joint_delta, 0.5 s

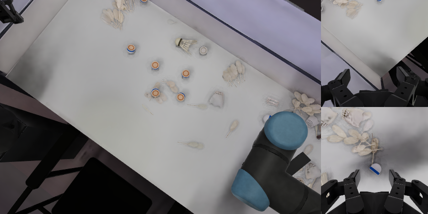R joints -178 -83 129 -131 -104 110, 401 -309 62, -8 -24 -97, -95 31 0, 54. L joints -205 -116 116 -89 -90 17, 329 391 305, -1 1 -100, -67 -74 0, 85. Camera 244 -69 865, 14 10 -99, 58 -81 0

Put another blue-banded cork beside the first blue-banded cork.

R496514510477500496501
